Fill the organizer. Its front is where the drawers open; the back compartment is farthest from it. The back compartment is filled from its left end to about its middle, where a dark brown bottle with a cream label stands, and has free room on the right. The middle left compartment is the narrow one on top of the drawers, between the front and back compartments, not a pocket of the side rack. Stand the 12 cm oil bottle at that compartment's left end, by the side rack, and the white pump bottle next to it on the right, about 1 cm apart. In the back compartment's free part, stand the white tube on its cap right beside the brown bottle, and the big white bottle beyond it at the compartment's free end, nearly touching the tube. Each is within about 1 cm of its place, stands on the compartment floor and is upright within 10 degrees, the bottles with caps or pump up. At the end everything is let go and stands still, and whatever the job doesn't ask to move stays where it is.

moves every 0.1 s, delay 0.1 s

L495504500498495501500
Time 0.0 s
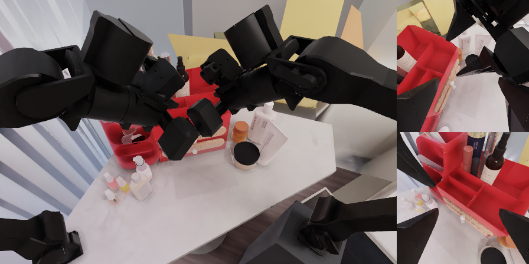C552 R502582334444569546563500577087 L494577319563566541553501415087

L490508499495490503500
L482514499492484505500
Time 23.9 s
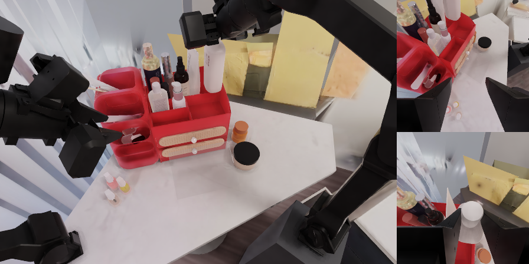C552 R508560371474564572594500534021 L460570308553571546565501424049

R495501522
R497501513
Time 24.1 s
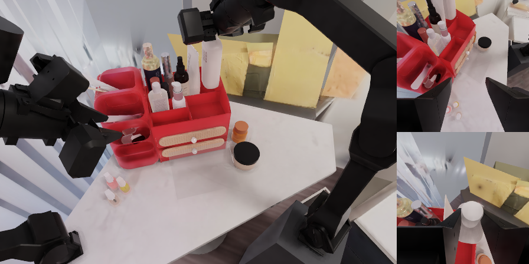C552 R507561375473564572594500535021 L460570308553571546565501424049

R498503506
R498513501
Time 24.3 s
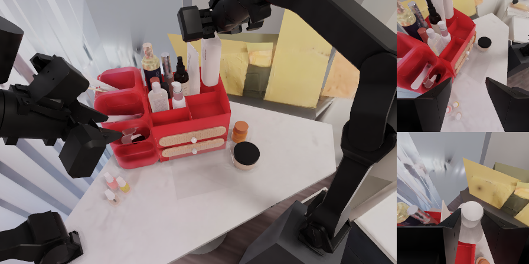C552 R507561379474564572594500534021 L460570308553571546565501424049

R498520501
R498523501
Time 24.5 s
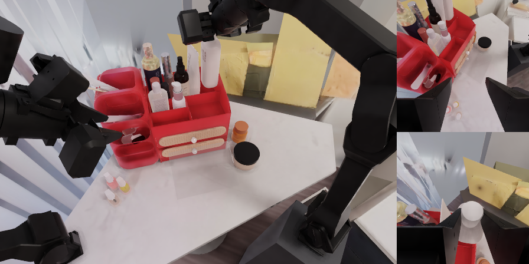C552 R507564379474564572594500534021 L460570308553571546565501424049

R500521501
R500514500
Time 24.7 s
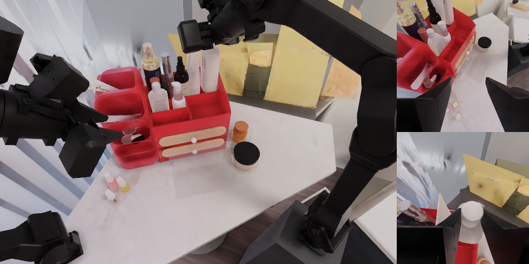C552 R507568379474565572594500535021 L460570308553571546565501424049

R499511500
R499510500
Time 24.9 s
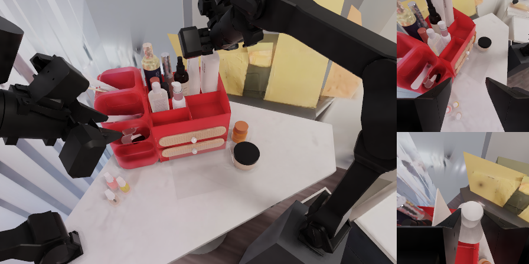C552 R507571379474565572594500535021 L460570308553571546565501424049

R500510500
R500506500
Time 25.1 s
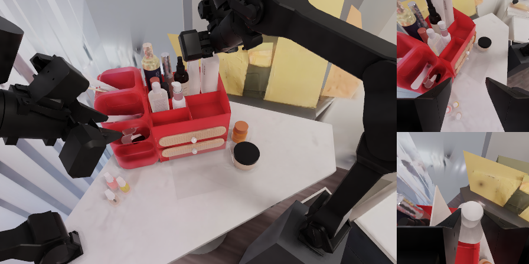C552 R507573379474565572594500535021 L460570308553571546565501424049

hold
hold
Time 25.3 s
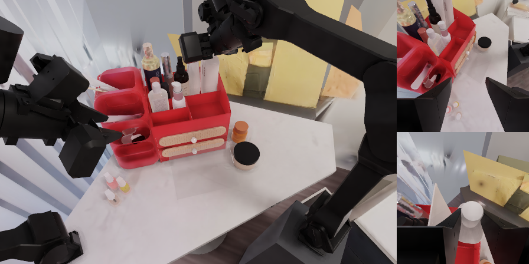C552 R507574379473564572594500535021 L460570308553571546565501424049

hold
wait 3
R500501501501500500521
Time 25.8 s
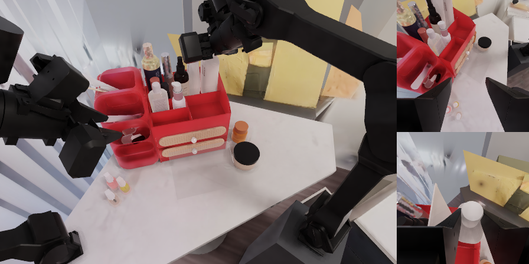C552 R507574379473564572594500535021 L460570308553571546565501424049

R500500500500500500521
R500500500500500500516
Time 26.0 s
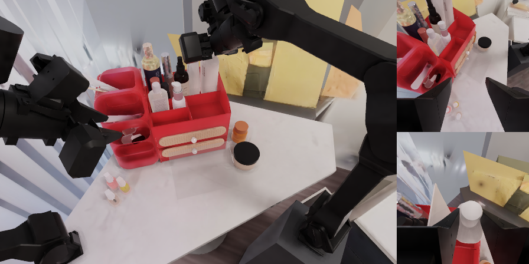C552 R507574379473564572594500535035 L460570308553571546565501424049

hold
hold
